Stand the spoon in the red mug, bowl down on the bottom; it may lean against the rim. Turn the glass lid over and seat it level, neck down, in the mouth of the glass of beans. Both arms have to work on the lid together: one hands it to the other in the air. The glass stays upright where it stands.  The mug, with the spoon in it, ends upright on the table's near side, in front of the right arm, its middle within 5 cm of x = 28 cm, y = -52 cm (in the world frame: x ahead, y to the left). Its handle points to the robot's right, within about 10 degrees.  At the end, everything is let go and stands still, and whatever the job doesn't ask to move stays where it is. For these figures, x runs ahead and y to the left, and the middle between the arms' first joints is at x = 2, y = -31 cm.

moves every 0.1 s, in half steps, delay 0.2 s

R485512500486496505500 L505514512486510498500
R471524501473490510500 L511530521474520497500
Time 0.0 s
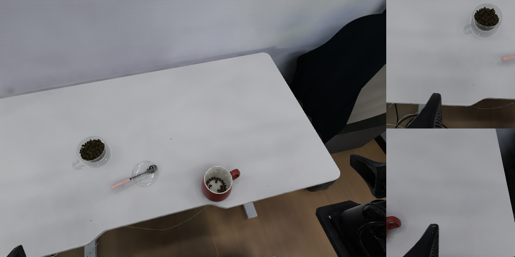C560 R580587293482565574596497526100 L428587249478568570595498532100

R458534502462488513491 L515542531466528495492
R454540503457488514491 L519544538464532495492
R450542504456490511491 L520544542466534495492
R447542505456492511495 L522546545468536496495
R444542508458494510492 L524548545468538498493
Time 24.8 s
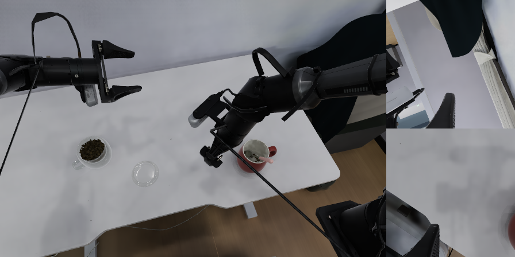C560 R514633315485599506564505577099 L463599351586535537474468591083

R444520494500488498500 L445470523505482497500
R444522494500488498500 L441468528506480500507
R437526494502488500500 L434464531508478500507
R425530493502486500500 L425460535508474500500
R446524494502488500500 L441466528506480500500
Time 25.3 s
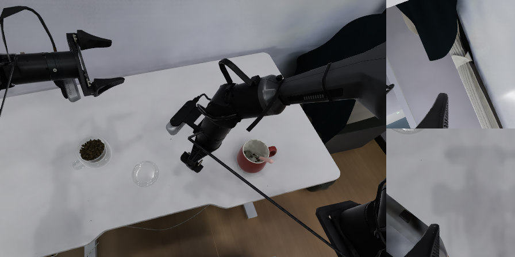C560 R501637313484599506557504582099 L451594355581533549462465586092

R443528496504490501500 L437466529509480498506
R437532494504488501500 L432464530509478498506
R424538497505488503500 L425460535511474499500
R441528497503492503500 L442466526508480500500
R441532497503492505500 L465476516504488499500
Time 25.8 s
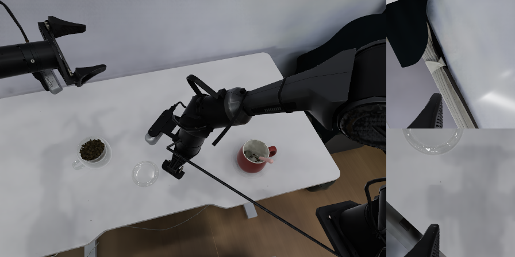C560 R489642312483598506549503587099 L438589360573530562450461577099

R433538497504492507500 L483484508502494499500
R424544497504490507500 L497488505
R441534497505492505500 L497488503
R449530497505494505500 L497490503
R455528499505496505500 L497490503
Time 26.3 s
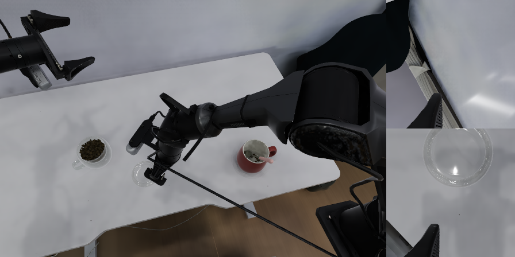C560 R476650310480598507543502590099 L431586363568528568444460573099

R456528501502496507500 L497492503
R463524501502496507500 L497494503
R467520500503496505500 L498496501
R471516499
R473514499
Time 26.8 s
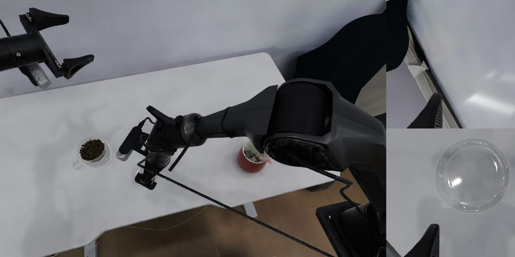C560 R469655310477597509540501592099 L431585363568528568444459572099

R477514500501498504500
R479514501
R479514501501498504500
R482512499
R485508500
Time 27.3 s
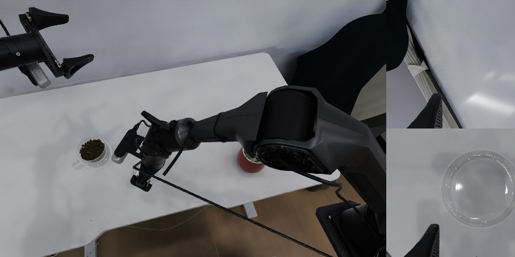C560 R466657310476597509539501592099 L431585363568527568444459572099

R490504499
R489502501
R491504502
R492504500
R494502500
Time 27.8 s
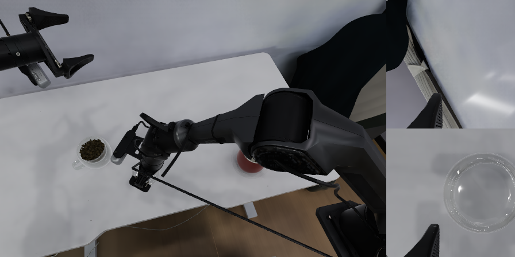C560 R464658310475596509538501592099 L431585363568527568444459572099

R496502499
hold
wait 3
R489524501
R481542503
R479552503
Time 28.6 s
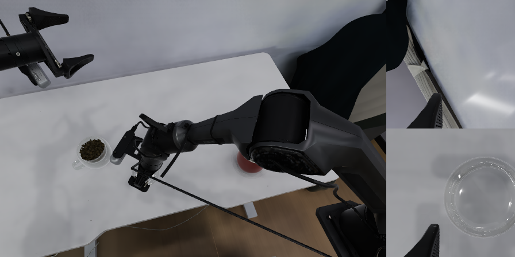C560 R463659310474596510538501593099 L431585363568527568444459572099

R483548502
R489528501
R491520504
R491518504
R491520504
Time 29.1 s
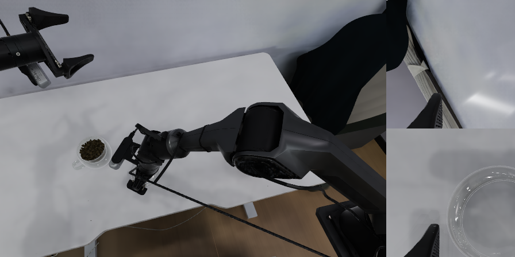C560 R460668310474596509537501593099 L431585363568527568444459572099

R495520503
R495518503
R495516503
R495514503
R497512503
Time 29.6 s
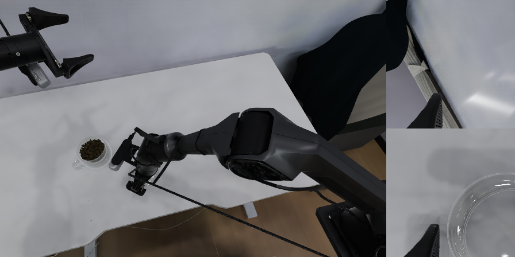C560 R459672311474596509537501593099 L431585363568527568444459572099

R497508503
hold
hold
hold
hold
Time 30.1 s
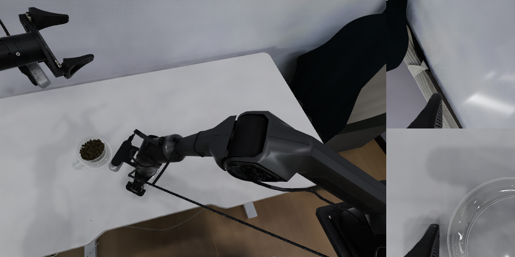C560 R458674311474596509537501593099 L431585363568527568444459572099

hold
R502500500500500498460
R502500500500500498460
R502500500500500500460
R504500501500500498460
R504500499500500498460
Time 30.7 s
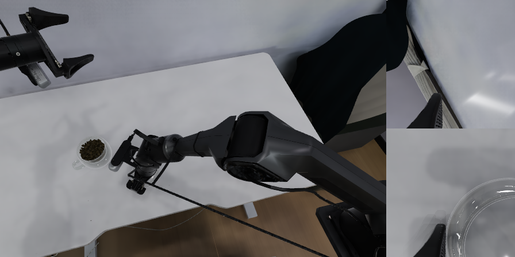C560 R457674311474596509537501593090 L431585363568527568444459572099

R506470500500500500490
R512440501
R510440502500500502490
R504428516493508504490
R505424528486514505490
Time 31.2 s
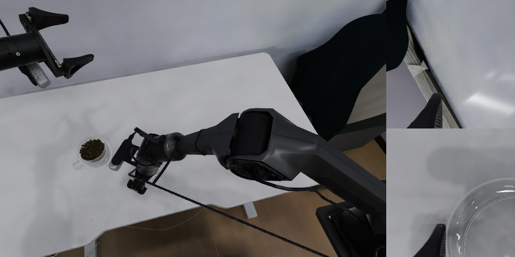C560 R459670311474596509538501593090 L431585363568527568444459572099

R511436530487516503490
R508432541483518508490
R502426548480520513490
R501430546480518513490
R499426551479518517490
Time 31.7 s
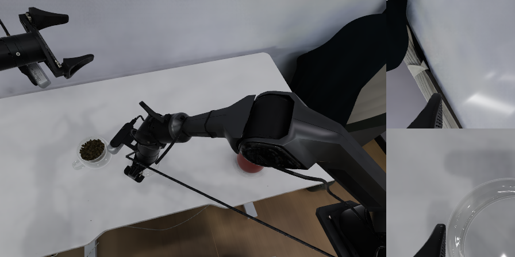C560 R460659315472596504546510588090 L431585363568527568444459572099

R501422552479518519490
R501428546481514518490
R500424549480514522490
R499420551480514524490
R499426545482512522490
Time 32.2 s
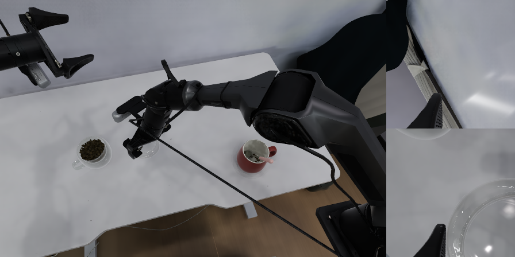C560 R461648325463593494556528578090 L431585363568527568444459572099

R500422549481512524490
R500416549480510528490
R499424543483508527490
R500420548484508529490
R500416549485508533490
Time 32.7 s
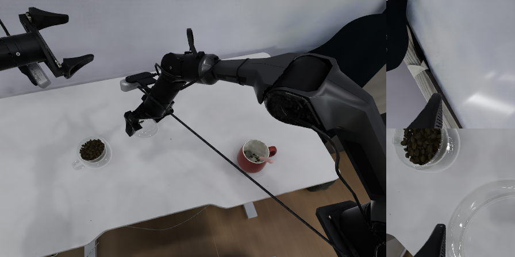C560 R461636335448584486558547567090 L431585363568527568444459572099

R499424543488506530490
R500418548490506532490
R500414549489506536490
R500424539490504531490
R503422544492506533490
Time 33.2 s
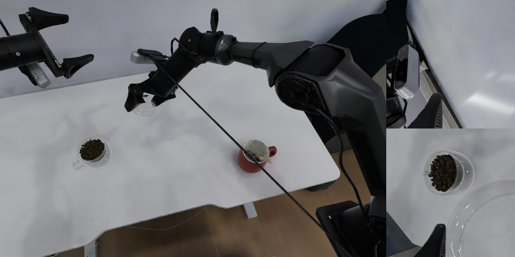C560 R461624344432572482552563557090 L431585363568527568444459572099

R502420548493506537490
R502432540494504532490
R503428544495504536490
R505430547494504538490
R503444536496504532490
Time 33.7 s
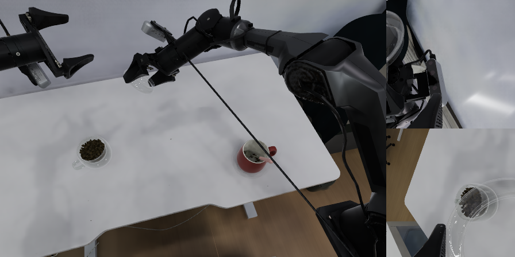C560 R461611354418554483540577550090 L431585363568527568444459572099

R505442538498504532490 L531500500500506500500
R503442536498504532490 L554498497500512500500
R504442534498504531490 L569498497500516500500
R504456524500502523490 L555500495500512500500
R505462520501502519490 L547500495500510500500
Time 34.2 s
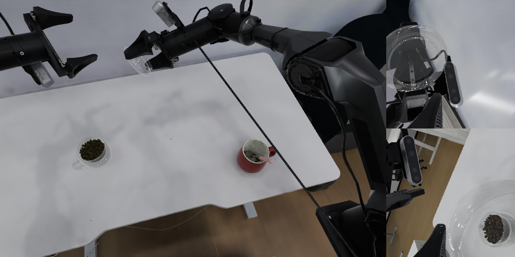C560 R461601362408535486525585546090 L435585363570527566446459574099

R504464517501502519490 L540500496500510500500
R506466518501502519490 L540502496500510500500
R506468518502502517490 L538502495500508500500
R505470514502502515490 L532502496500508500500
R505472512503500513490 L530502497500506500500
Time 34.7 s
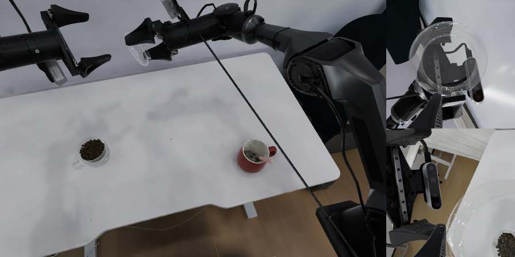C560 R461595367404525489517587545090 L443584363574527562450459577099

R505474512503500513490 L528502497500506500500
R505474512501500513490 L528502497500506500500
R505474512501500513490 L526502496500506500500
R506478508501500511490 L519502497
R505482503502500507490 L515504498
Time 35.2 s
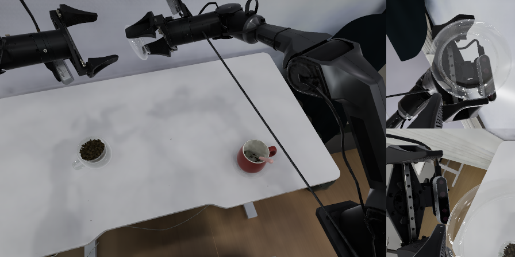C560 R461592369402519491513588545090 L448584363576527560453459578099

R506486501503498505490 L511502499
R506488501 L511504499
R504488501 L509504498
R506488501 L509504498
R504490501 L506504500
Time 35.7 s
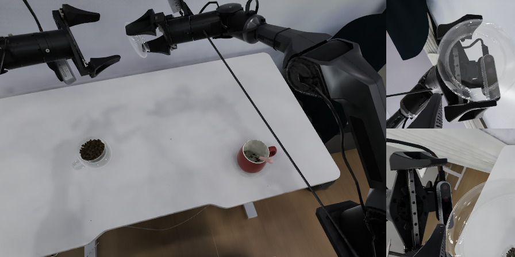C560 R461591370402517491511588545090 L449584362576527559453459579099

R502492500 L504504499
R500494500
hold
hold
hold
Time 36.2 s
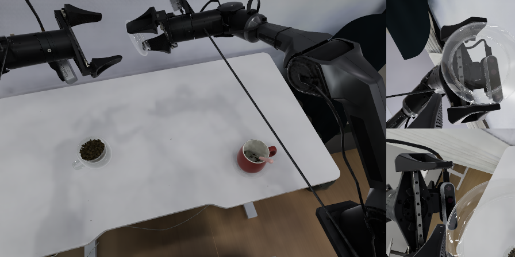C560 R461590370402516490510588546090 L450584362577527559454459579099

hold
L524512512
L544520523
L553524528
L537518524
L527510523
L519506523
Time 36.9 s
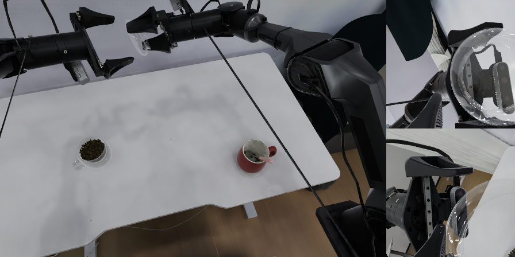C560 R461590370402516490510588546090 L457588365577527557455460580099

L519504523
L512502518
L511502515
L509502515
L511502515
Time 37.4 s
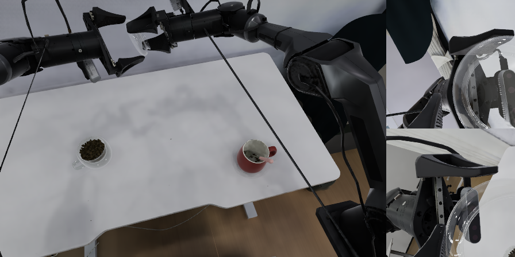C560 R461590370402516490510588546090 L461589368577527558455459579099

L513502516
L513502516
L509502513
L504500509
L498498508
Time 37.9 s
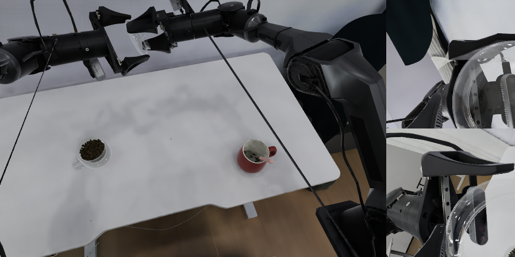C560 R461590370402516490510588546090 L464590370577527558455458579099

L497498505
L497498505
L497498505
L497498503
hold
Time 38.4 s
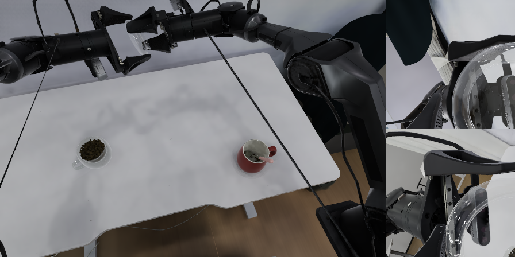C560 R461590370402516490510588546090 L464590371577527558455458579099

hold
L500500502500500500460
L500500502500500500460
L498498501500498500460
L498500501500498500460
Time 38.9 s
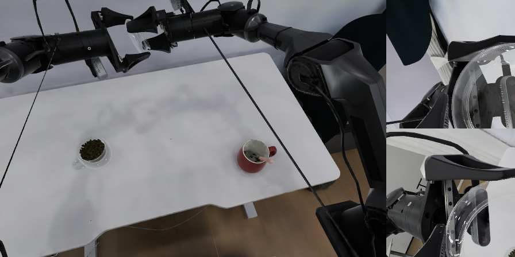C560 R461590370402516491510588546090 L464590371577527558455459579090

L498500501500500500460
hold
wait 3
R500500498500500500514
R500500498500500500510
R500502498500500500509
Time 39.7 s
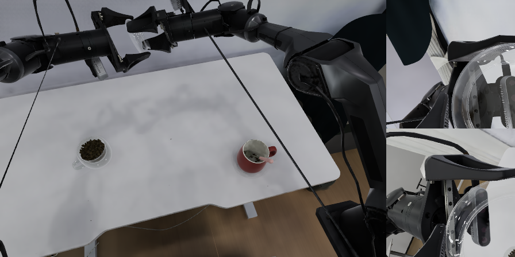C560 R462590370402516491510588546091 L465590371577527558455459579090

hold
L503498497
L503498497
R530494504 L503498497
R559488505 L503498497
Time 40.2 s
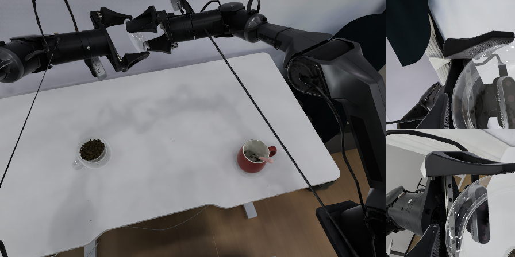C560 R462590370402515491510588546099 L464591372576527558454459579090

R554488508 L503498497
R561478526500508500500 L486502482500500506490
R566472533498512500500 L469504467501500513490
R559474529498512500500 L467504467501500513490
R560470540496518499500 L471512470503500521490
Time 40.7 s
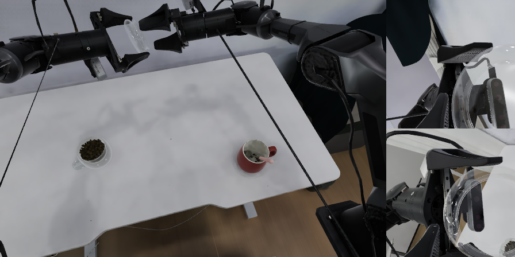C560 R470589371402516492511589545099 L463591370576528558455459579090

R560470548495522497500 L474522471503500528490
R562468555495526497500 L481528470504500532490
R544478546497522497500 L475536467505498538490
R526492529497514497500 L470542463507498545490
R513500516499508498500 L467546461508500550490
